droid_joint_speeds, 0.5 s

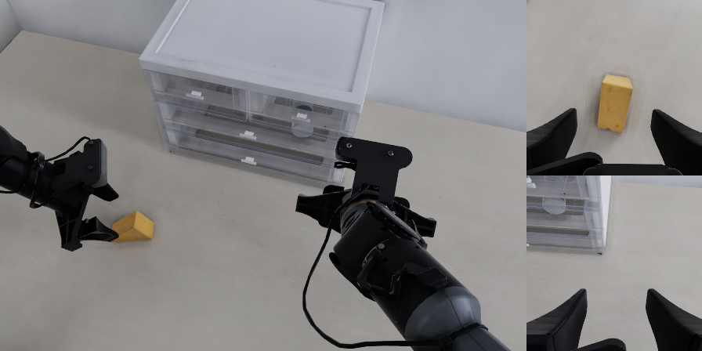R joints 31 89 -59 -40 36 62, 357 -121 174, 65 2 -76, 5 -100 2, 54. L joints 9 95 -43 -40 44 106, 289 259 67, 20 -41 -89, -89 -45 1, 68. Camera 33 -78 692, 53 16 -83, 28 -96 0

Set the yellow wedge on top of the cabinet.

[0.00, 0.00, 0.00, 0.00, 0.00, 0.00, 0.45, -0.07, 0.09, 0.03, -0.11, -0.12, 0.08, 0.30]
